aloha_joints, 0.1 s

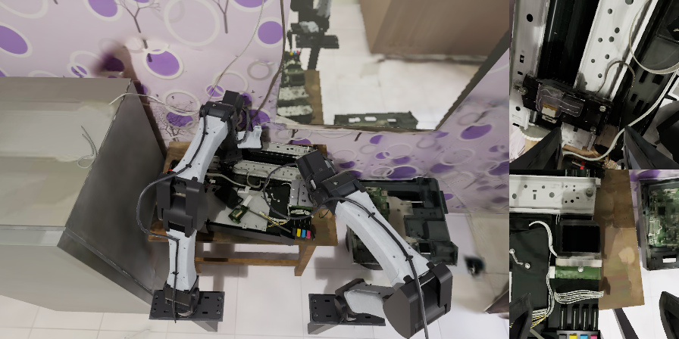R joints 28 74 67 -61 14 31, 272 -131 184, 43 -5 -90, -10 -99 0, 98. L joints -15 118 116 -76 0 64, 425 116 162, 19 -5 -98, -97 -19 -18, 50. Camera -136 25 965, 53 2 -84, 3 -100 -1
[-0.257, 2.065, 2.023, -1.329, 0.006, 1.121, 0.51, 0.497, 1.294, 1.175, -1.073, 0.251, 0.549, 1.00]

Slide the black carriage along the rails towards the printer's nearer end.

[-0.285, 2.135, 2.113, -1.335, -0.019, 1.256, 0.51, 0.547, 1.315, 1.151, -1.040, 0.293, 0.626, 1.00]
